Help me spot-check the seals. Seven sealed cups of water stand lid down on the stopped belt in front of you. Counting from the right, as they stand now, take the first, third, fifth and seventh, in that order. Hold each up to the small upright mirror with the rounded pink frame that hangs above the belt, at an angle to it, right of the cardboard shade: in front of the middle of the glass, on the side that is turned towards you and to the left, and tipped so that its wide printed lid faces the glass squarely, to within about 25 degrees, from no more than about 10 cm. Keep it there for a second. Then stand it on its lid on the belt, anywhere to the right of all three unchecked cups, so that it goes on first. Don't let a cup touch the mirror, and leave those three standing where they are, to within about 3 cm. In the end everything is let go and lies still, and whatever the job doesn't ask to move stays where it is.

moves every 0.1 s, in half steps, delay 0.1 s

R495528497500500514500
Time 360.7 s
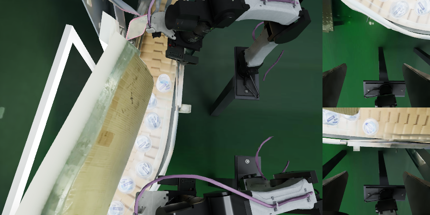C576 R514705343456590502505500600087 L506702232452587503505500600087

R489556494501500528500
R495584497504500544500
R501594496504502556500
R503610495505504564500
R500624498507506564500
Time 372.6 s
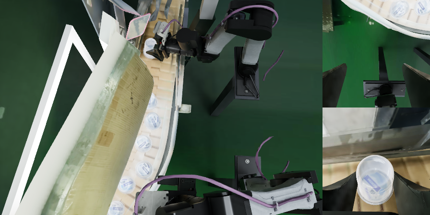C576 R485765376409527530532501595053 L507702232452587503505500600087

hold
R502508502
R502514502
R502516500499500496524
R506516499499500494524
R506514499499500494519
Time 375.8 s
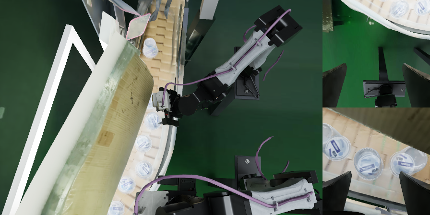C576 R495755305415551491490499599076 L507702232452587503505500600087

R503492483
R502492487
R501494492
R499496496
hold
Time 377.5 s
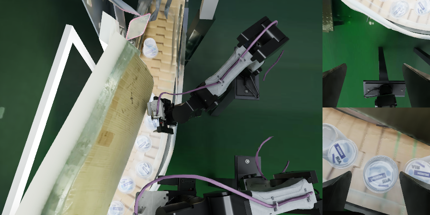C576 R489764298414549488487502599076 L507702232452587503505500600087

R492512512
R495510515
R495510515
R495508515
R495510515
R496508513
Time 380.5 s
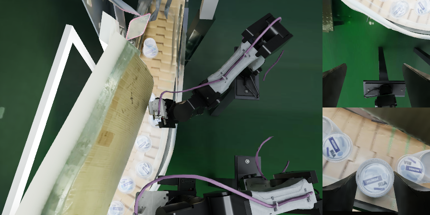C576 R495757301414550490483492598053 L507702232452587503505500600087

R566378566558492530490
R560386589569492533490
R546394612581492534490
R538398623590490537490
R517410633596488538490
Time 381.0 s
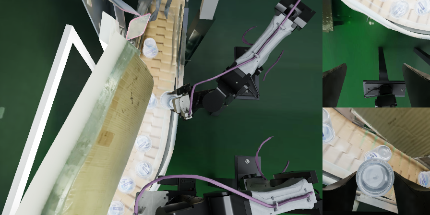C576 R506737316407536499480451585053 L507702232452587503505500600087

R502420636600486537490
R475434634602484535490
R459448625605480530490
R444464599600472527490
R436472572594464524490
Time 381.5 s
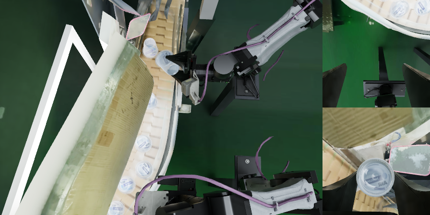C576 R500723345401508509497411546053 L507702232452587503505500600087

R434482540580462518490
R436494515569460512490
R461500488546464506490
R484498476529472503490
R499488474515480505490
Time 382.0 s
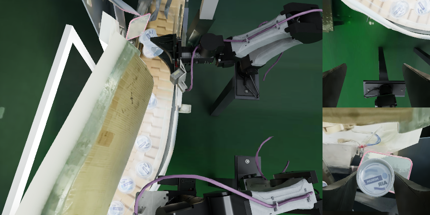C576 R489723354400501496498401511053 L507702232452587503505500600087

R501484484507488507490
R503486493503494506490
R504488497503496506490
R504490499
R504492499
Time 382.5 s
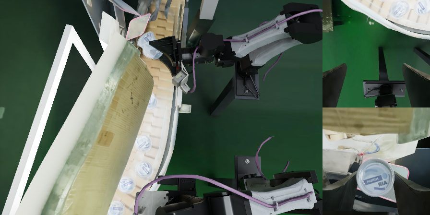C576 R489722352400500491500400508053 L507702232452587503505500600087

R504494499
R502494502
R502494502
R502496500
hold
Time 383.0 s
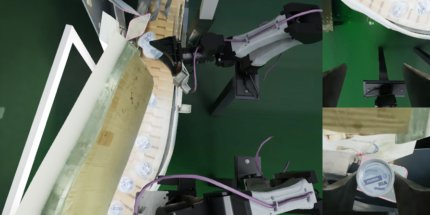C576 R489721352400499490500400508053 L507702232452587503505500600087

hold
hold
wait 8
R508506509488510502490
R517510517475520506490
R528524534457536510490
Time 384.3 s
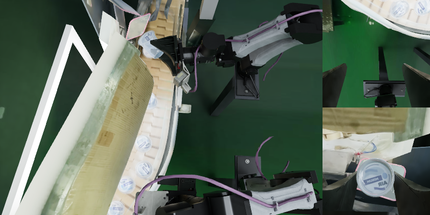C576 R491720353400495494504401511053 L507702232452587503505500600087

R534536543443548508490
R537554561432558506490
R541566572424564507490
R545570583421570510490
R547572585419570512490
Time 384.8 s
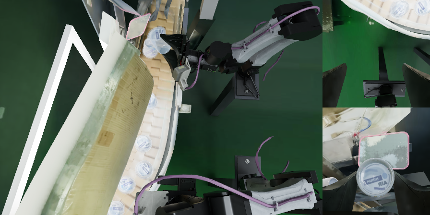C576 R498725362405489528523412542053 L507702232452587503505500600087

R548574587417570515490
R545572583416568519490
R535570581413566523490
R522552579413568536490
R505534572411568548490
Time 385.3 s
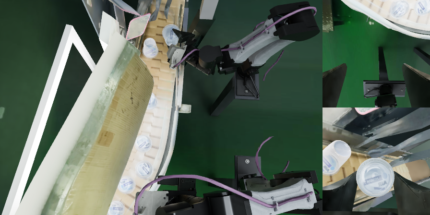C576 R508745379429515568548439564053 L507702232452587503505500600087

R491528565410566552490
R474532557412560552490
R458536550416556553490
R439542537423542546490
R432546530431532536490
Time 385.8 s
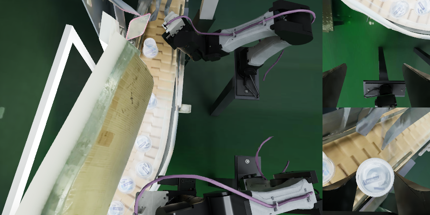C576 R506756392452543577579481559053 L507702232452587502505500600087

R448544513452520529490
R468544502471510521490
R485536497486506513490
R500536502492506503490
R513538504495506497490
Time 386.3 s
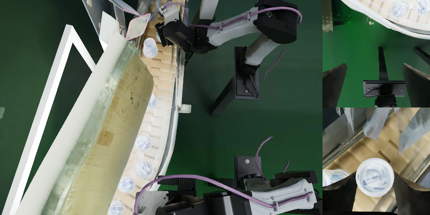C576 R501761392450548572582500557053 L507702232452587502505500600087

R511528506497506496490
R509520506497506496490
R509518506497506496490
R509518506497506496490
R509518506497506496490
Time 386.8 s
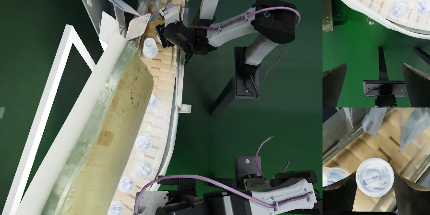C576 R501763392450549572582500557053 L507702232452587502505500600087

R509514506499506496490
R507508505
R505504503
R505502503
R505500503
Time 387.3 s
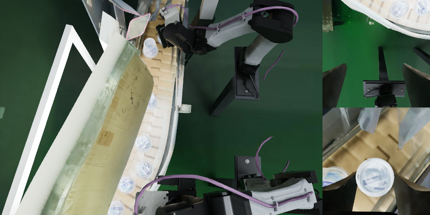C576 R502764392452550572583500556053 L507702232452588502505500600087

R503500504
hold
hold
hold
hold
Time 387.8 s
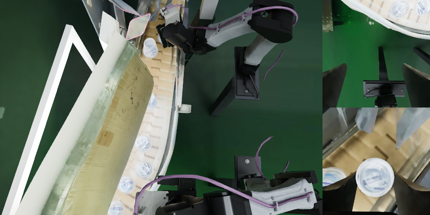C576 R502765392453550573584499555053 L507702232452588502505500600087

R500506500
R500514500498502498490
R500512500498502498523
R498506498498500500523
R498502498500500500519
R498502498
R495502497
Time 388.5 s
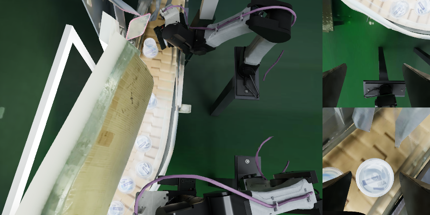C576 R503766393454550573584498554076 L507702232452588502505500600087

R495504497
R495502497
R497476492501496504500
R500450488501494508500
R510416474504490513500 L492522510501506506492
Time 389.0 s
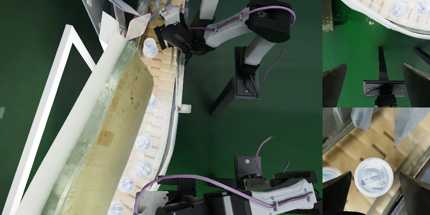C576 R504764392455551573584498554076 L506703232451587502505500600085

R512388461508488521500 L483544517502510512492
R509372435512486512500 L479574532505518517495
R508372417514486502500 L479586544508526521500
R506354418513480502500 L476600559510534525500
R511332425510476510500 L473610566511538527500
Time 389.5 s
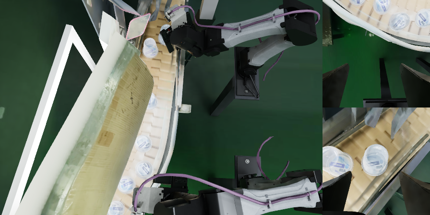C576 R509743378447548570576491564076 L497721236438578509514500599079

R533326431504466511500 L474618570511540527500
R545328433500456510500 L474620572511542527500
R556338437495446505500 L478612569510540525500
R560346437492438501500 L482606568510540523500
R564360436490432500500 L486588559509536519500
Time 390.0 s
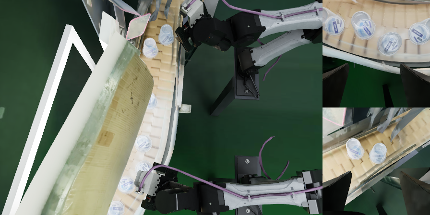C576 R520714369433549556560492580076 L489742245426562524532501595079

R566368436490428500500 L491584552508532511500
R564384438489428498500 L501556540505524503500
R561394443489430498500 L509530529504518499500
R553414452490440500500 L508508521502512502500
R545428454490444502500 L503502518500510502500
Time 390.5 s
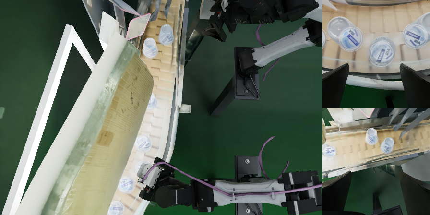C576 R535690362419553526529498596076 L487752249426558534541500591079

R525460457494456501500 L505504515500508500500
R508480462498464500500 L505504515500508502500
R501494471500474500500 L504504511502506500500
R501494482500484500500 L503502508
R503492485500488502500 L501500504
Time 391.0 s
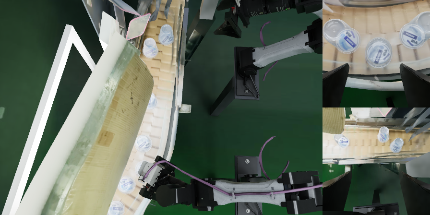C576 R537686358417554512515500599076 L487753251427558536544500590079

R504490489500490502500
R505492491500492502500
R503494493
hold
hold
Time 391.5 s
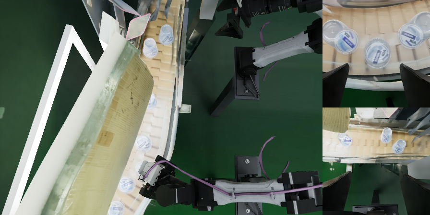C576 R537685357416553509510500599076 L487753251427558537545500589079

hold
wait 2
L494506509500502500500
L489514518
L481530522498504498500
L475538519
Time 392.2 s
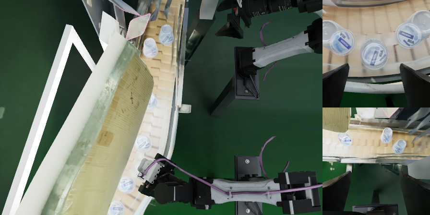C576 R538685357416553508510500600076 L486757255429559540548499588079

L471548511497496496500
L470548505497494496500
L477540496497492496500
L480526489500490498500
L484508489498490502500
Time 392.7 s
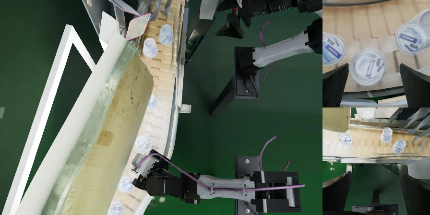C576 R538685357416553508510500600076 L482765257432561540549498587079

L486500490498492502500
L490496490498492502500
L490496492500492502500
L490496492500492502500
L490496492500492502500
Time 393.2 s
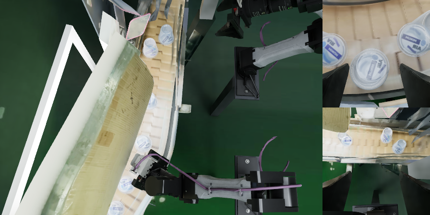C576 R538685357416553508510500600076 L482766257431561539548498588079

L492496491498494502500
L495498493
L495498497
hold
hold
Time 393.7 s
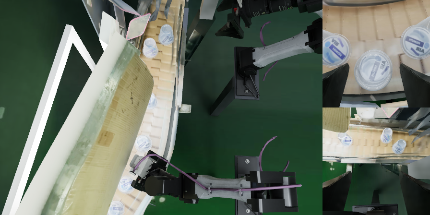C576 R538685357416553508510500600076 L481766256429561537546500589079

hold
hold
L500500500500500500460
L500498500500500500460
L500498500500500500468
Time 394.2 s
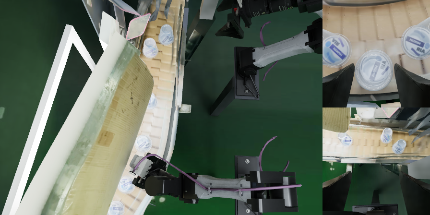C576 R538685357416553508510500600076 L481766256429561537546500589053

L500498500500500500477
L500498500500500500477
L500498500500500500477
L502478500501500504490
L502458498503498508490
L519426505510496510490
L532396511519492515490
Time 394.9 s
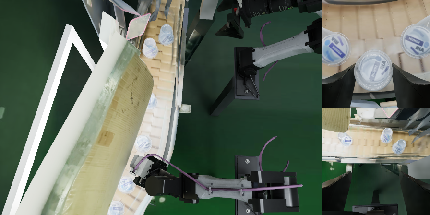C576 R538685357416553508510500600076 L483764256430561537545498589053

L546374531531488517490
L564380550543488511490
L576398584556486504490
L576410607563484501490
L571422628573480497490
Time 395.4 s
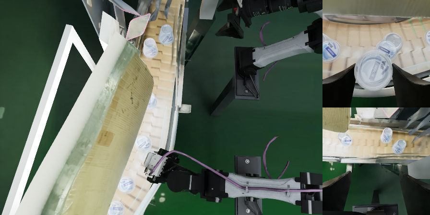C576 R538685357416553508510500600076 L493740268422543544540481590053

L562430633579474496490
L551442637586466493490
L540452633587460489490
L522462628589454486490
L508476625587450485490
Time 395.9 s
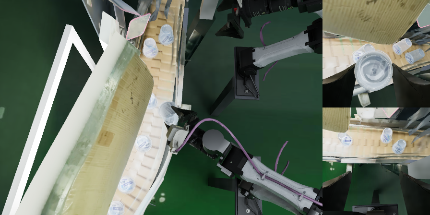C576 R538685357416553508510500600076 L505724305418513555538439570053

L491492619582446484490
L478490616580444484490
L455470612579442488490
L444454607578442492490
L431458591570444494490
